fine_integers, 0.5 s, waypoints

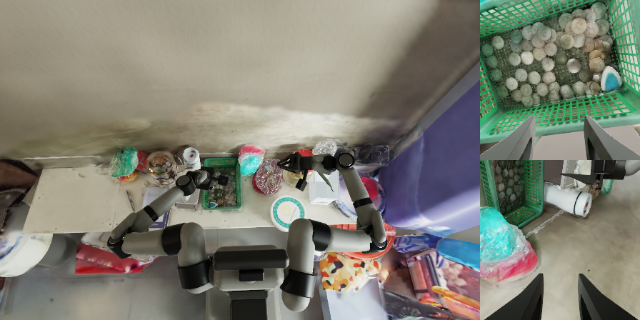R 412 -165 337, 20 85 -49, -8 51 86, 26. L 410 134 174, 12 -29 -95, -95 25 -20, 36. Camera -90 35 1350, 46 -3 -89, -4 -100 1
41212,-16454,33722,444,25380,14579,2576,40978,13426,17387,18245,-24195,4688,3586

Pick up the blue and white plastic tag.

42788,-10657,33231,-628,27926,15615,2593,36384,12412,7012,22804,-22402,-1290,3734
